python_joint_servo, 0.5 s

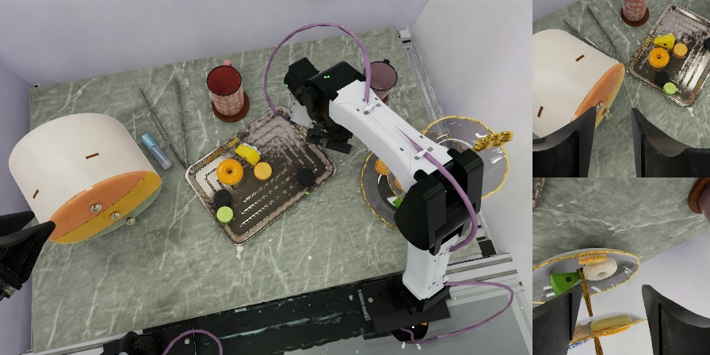R joints 21 124 107 -78 24 -36, 381 -256 113, 8 -41 -91, 83 -48 29, 59. L joints 25 63 91 -69 51 35, 251 294 375, 76 -49 -42, -54 -84 0, 34. Camera 148 3 761, 25 -5 -97, -20 -98 0
right.servo_j([0.365, 2.162, 1.869, -1.356, 0.419, -0.622])
right.gripper.move(0.059)
left.servo_j([0.443, 1.101, 1.586, -1.204, 0.890, 0.604])
left.gripper.move(0.034)

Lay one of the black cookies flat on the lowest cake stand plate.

right.servo_j([0.434, 2.319, 2.069, -1.533, 0.167, -0.236])
left.gripper.move(0.035)
